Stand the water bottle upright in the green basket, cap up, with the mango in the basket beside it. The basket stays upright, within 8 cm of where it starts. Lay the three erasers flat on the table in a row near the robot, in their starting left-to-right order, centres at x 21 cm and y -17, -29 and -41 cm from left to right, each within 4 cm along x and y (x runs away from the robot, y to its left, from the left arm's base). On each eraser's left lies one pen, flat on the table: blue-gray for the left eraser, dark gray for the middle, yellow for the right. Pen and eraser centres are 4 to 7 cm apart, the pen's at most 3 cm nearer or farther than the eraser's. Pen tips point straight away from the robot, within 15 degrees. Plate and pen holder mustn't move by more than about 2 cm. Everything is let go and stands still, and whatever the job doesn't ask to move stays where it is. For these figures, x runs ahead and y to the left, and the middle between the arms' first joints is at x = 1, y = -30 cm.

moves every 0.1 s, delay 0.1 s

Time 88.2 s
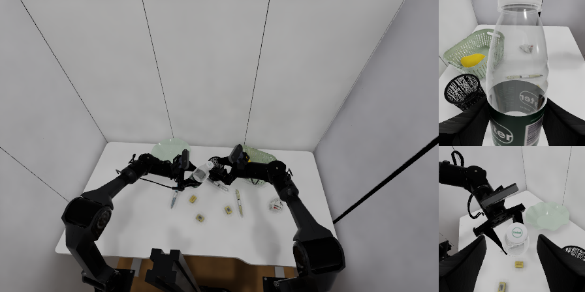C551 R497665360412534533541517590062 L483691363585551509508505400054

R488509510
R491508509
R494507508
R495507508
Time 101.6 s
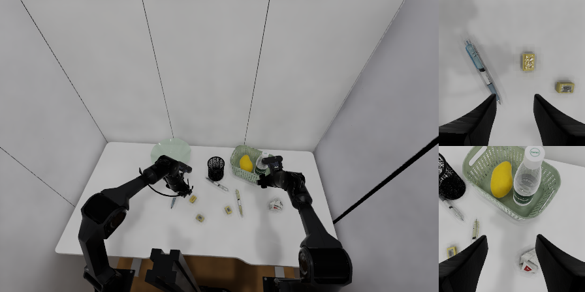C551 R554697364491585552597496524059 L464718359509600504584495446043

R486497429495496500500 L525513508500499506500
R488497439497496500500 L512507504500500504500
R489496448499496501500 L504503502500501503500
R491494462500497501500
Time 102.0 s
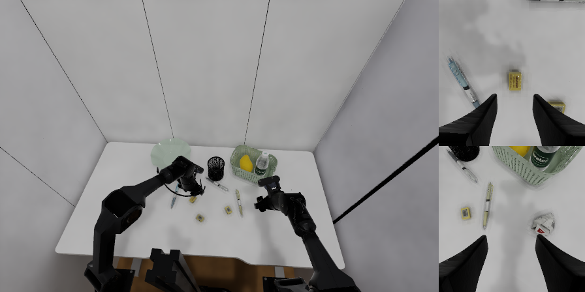C551 R551700344490589545595496530059 L472722361505600504585498448042

R492493472 L499501499
R494491484502500502500 L498502499
R495490492502500503500 L498502499
R496489496503501503500 L499502499
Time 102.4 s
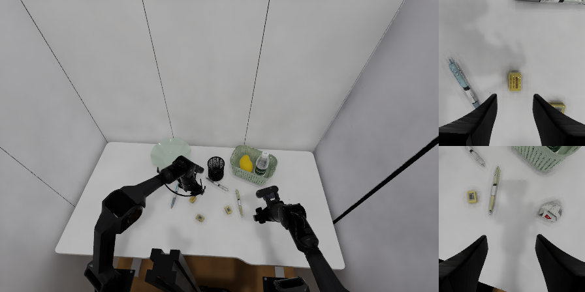C551 R549701333490590542594495534059 L473722362504600505585499448042

R495489497503501503500 L499502499
R495489498503501503500 L498502499
R495489499503501503500 L498502499
R495488499503501503500 L499502499
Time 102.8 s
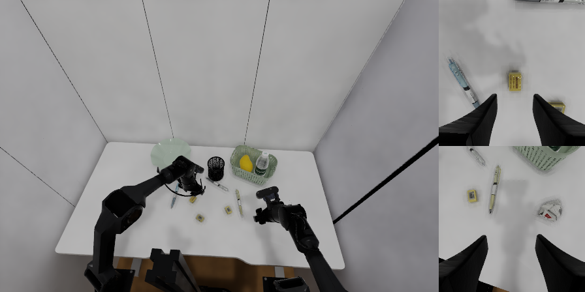C551 R549701333490590542594495534059 L473722362504600505585499448042

R495488499503501503500 L498502499
R495488499503501503500 L498502499
R495488499503501503500 L499502499
R495488499503501503500 L499502499
R496490499502501503500 L499502499
R497493500 L498502499
R498496500 L498502499
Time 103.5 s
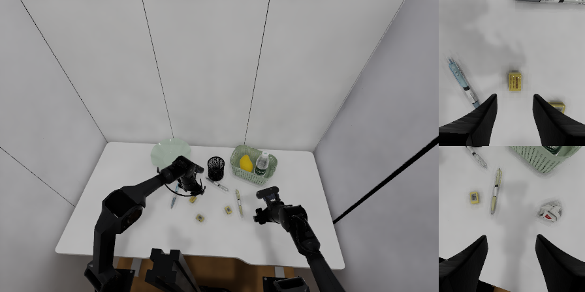C551 R548699333489589544594495533059 L473722361504600504585499448042

R499497501
R498497501
R498497500
R498497500
R499497501
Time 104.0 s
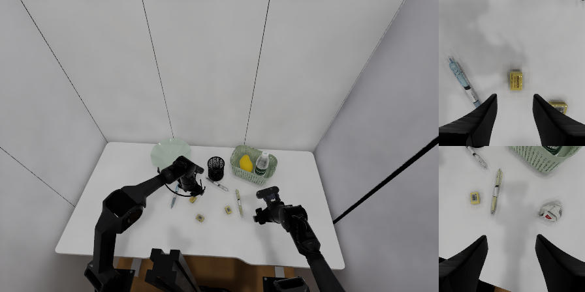C551 R548699332489589544594495533059 L472723361503600504585500447042

R499497501
R498497501
R498497500
R498497501
R499497501
R499497501 L501509500499499501500
R498497501 L502519500
R498497500 L503529500499498501500
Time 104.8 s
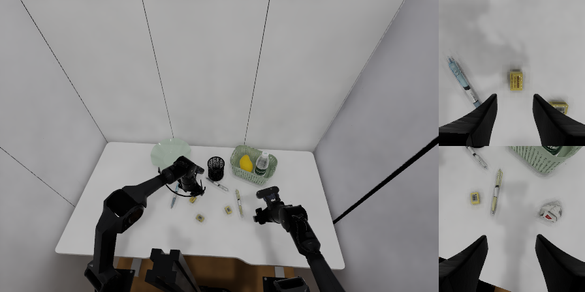C551 R548699332489589544594495533059 L472724361502600503585500447042

R498497500 L503535501
R499497501 L502534500499498500500
R499497501 L501531500
R498497501 L500523500
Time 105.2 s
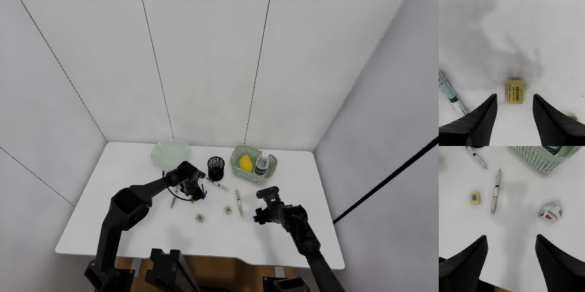C551 R548699332489589544594495533059 L473734361501600502585500447042

R498497501 L500517500
R498497501 L499511499
R499497501 L499506499
R499497501 L499504499
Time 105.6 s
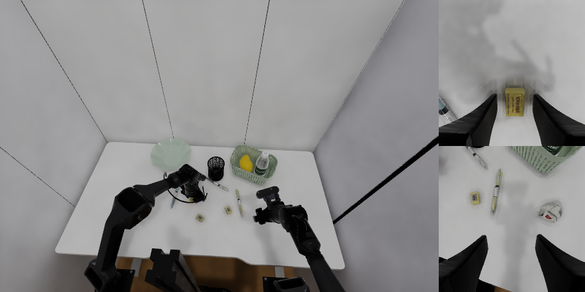C551 R548699332489589544594495533059 L473739361501600502585500447042

R498497501 L499503499
R498497500 L499503499
R498497501 L499503499
R499497501 L499503499
R499497501 L499503499
R499497501 L499503499
R498497501 L499502499
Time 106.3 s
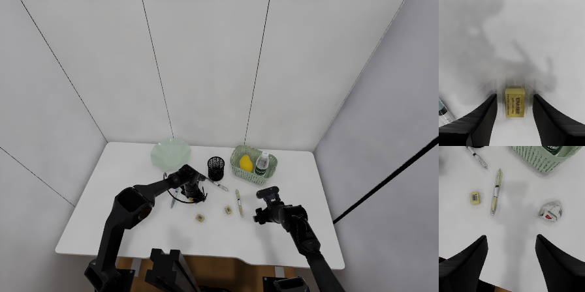C551 R548699332489589544594495533059 L473739361501600502585500448042

R498497501
R498497501
R498497501
R498497500
R499497501 L499500501500500500495
R499498501 L499500501500500500495
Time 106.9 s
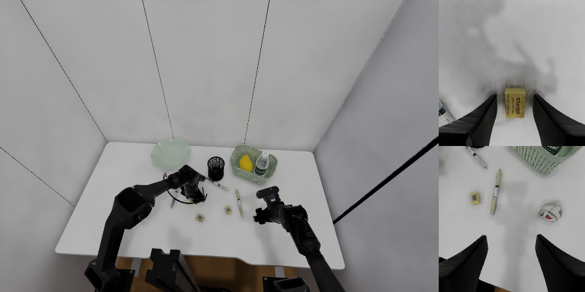C551 R548699332489589544594495533059 L473740361501600502585500448042

R499497501 L499500501500500500490
R498497501 L499500501500500500490
R498497501 L499500501500500500490
R498497500 L500500500500500500490
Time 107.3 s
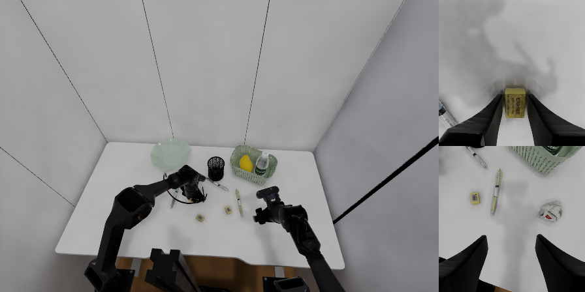C551 R548699332489589544594495533059 L473740361501600502585500448027

R499497501 L500500500500500500490
R499498501 L500500500500500500490
R499497501 L500500500500500500495
R498497501 L500500500500500500495
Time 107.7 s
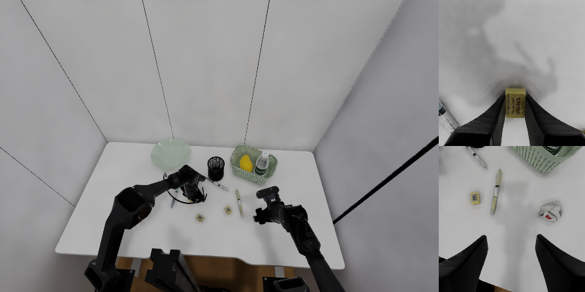C551 R548699332489589544594495533059 L473740361501600502585500448021

R498497501 L499489499500500500495
R498497500 L499479497500500500505
R498498501 L496469491
R499498501 L493461485
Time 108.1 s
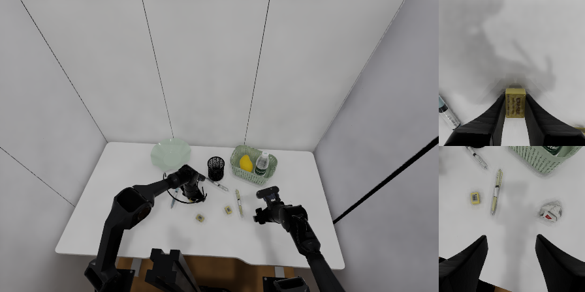C551 R548699332489589544594495533059 L473737361501600502585500448021

R499497501 L493466484
R498497501 L494474483
R498498500 L497485487
R498498501 L499492491
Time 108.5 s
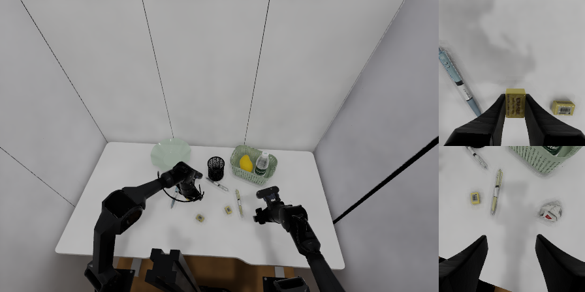C551 R548699332489589544594495533059 L470728357501600503586500448021

R499498501 L500495495
R499497501 L501496496
R499497501 L501496496
R498498501 L501496496
R498498501 L501496496
R498497501 L501495497
R499497501 L501495497
R499497501 L501495496
R499498501 L502495497
R498498500 L501496497
R498497500 L501495497
R498497501 L497496486499496500500
R499497501 L492497475499491501500
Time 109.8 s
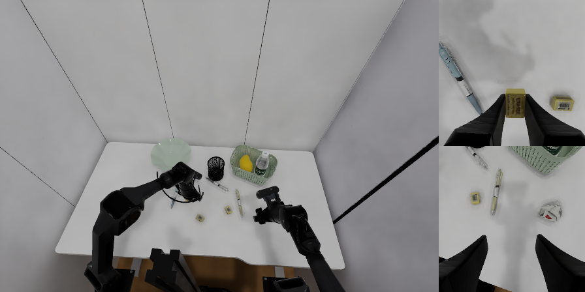C551 R548699332489589544594495533059 L470727356501600502586500448021

R499498501 L484499457499482501500
R498497501 L479501446499475500500
R498497500 L476502441500473499500
R498497500 L476503442501473499500
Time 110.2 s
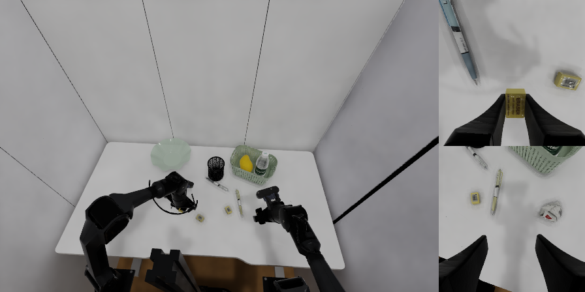C551 R548699332489589544594495533059 L462728341498600499595502467021

R499498501 L482510452503478498500
R499498501 L486518462503482498500
R499497501 L493524478502489498500
R498497501 L498525489502494498500
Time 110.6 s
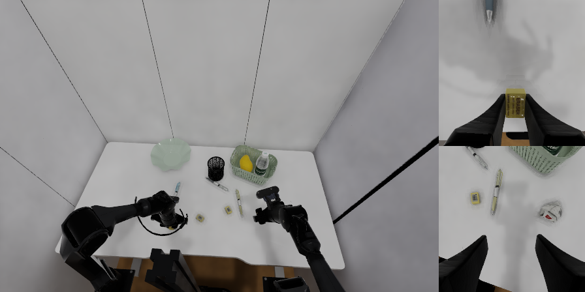C551 R548699332489589544594495533059 L454732325498600500600502492021

R498498501 L502520497502498498500
R498498501 L502518499
R498497501 L502511499
R498497501 L501505499
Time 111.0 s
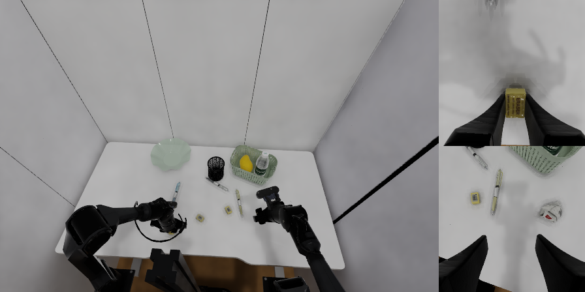C551 R548699332489589544594495533059 L453739324500600502600500496021

R499498501 L501502499
R499498501
R499497501
R498497501
R498498501
R498498501
R499497501
R499497501
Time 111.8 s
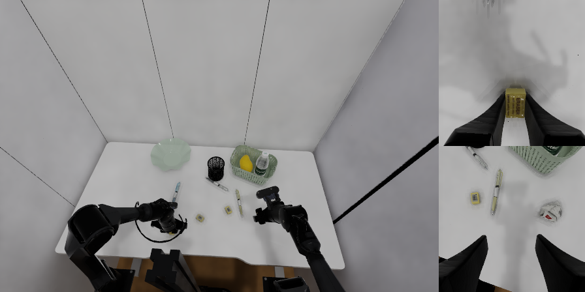C551 R548699332489589544594495533059 L454740324500600502600500496021

R499498501
R498498501
R498497501
R498497501 L500500500500500501516
R499498501 L500500500500500501516
R499498501 L500500500500500500509
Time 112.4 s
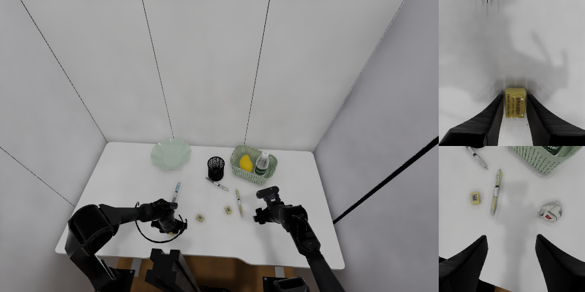C551 R548699332489589544594495533059 L454740324500600502600500495031

R499498501
R498497501
R498497501
R498498500 L500488500
R498498501 L501477501500499500500
R499498501 L511466507500489500500
R499497501 L522459513500479499500
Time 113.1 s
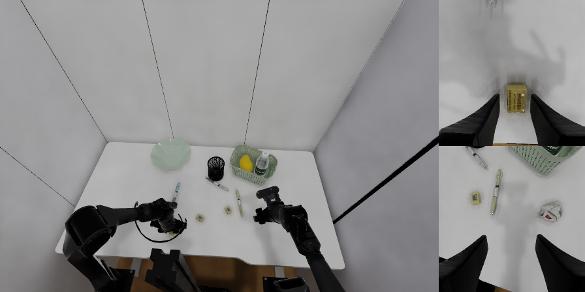C551 R548699332489589544594495533059 L454737324499600502600501497036

R499498501 L536463520500463499500
R498498501 L544470524499453499500
R498497501 L547480524499448499500
R498497500 L546487523498448500500
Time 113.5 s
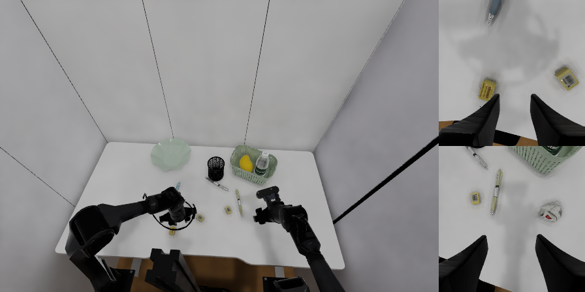C551 R548699332489589544594495533059 L466726331499600503594500535036

R498498501 L539490519498454499500
R498498501 L533491516499460499500
R499498501 L524493511499471499500
R499497501 L518494507499478499500
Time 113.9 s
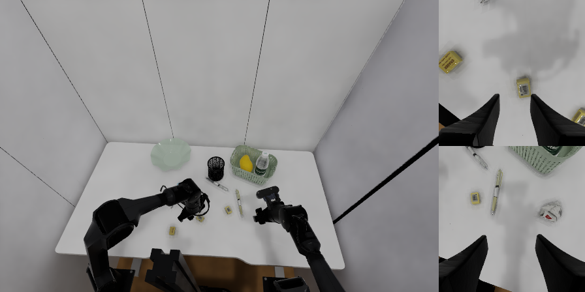C551 R548699332489589544594495533059 L477724337498600502569499572036

R499497501 L510495503499487500500
R499498501 L505495501499493500500
R499498501 L503496500
R498498501 L502496500
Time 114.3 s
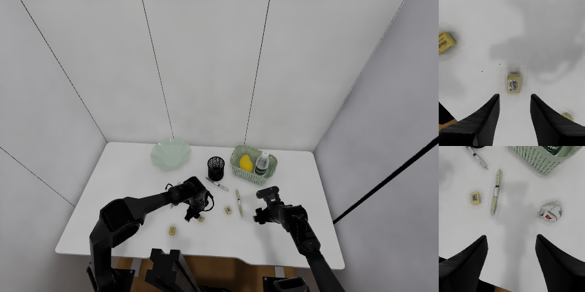C551 R548699332489589544594496533059 L482724339498600502554499584036

R498498501 L502496499
R498498501 L501496499
R498498501 L501496499
R498498501 L501496499
R499498501 L501496499
R499498501 L501496499
R499498501 L502496500
R499498501 L502497500
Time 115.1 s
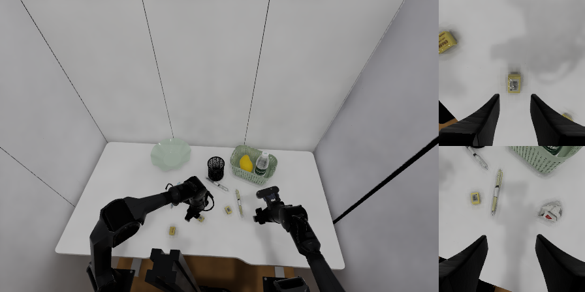C551 R548699332489589544594496533059 L482724339498600502554500584036

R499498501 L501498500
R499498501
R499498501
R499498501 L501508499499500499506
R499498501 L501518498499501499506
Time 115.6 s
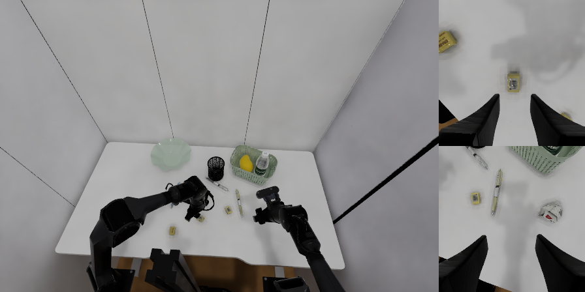C551 R548699332488589544594496533059 L482723339498600502554500584037

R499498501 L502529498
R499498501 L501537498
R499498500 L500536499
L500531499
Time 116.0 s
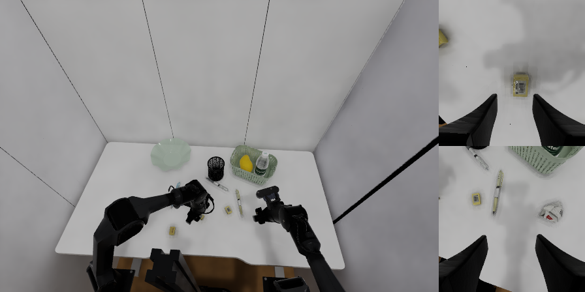C551 R548699333488589544594496533059 L482731338498600501554500584041

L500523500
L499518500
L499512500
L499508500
